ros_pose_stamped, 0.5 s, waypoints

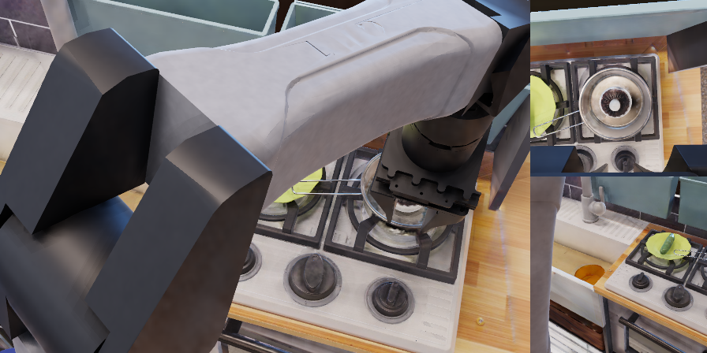R 315 -185 118, 28 0 -96, -6 -100 -2, 28. Camera -10 -146 628, 54 16 -83, 28 -96 0
pose: {position: {x: 0.3151, y: -0.1847, z: 0.1176}, orientation: {x: -0.990, y: 0.031, z: -0.140, w: 0.004}}
gripper: {position: 0.0276}

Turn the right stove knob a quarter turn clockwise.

pose: {position: {x: 0.2769, y: -0.1899, z: 0.0994}, orientation: {x: -0.998, y: 0.045, z: -0.032, w: -0.008}}
gripper: {position: 0.0273}
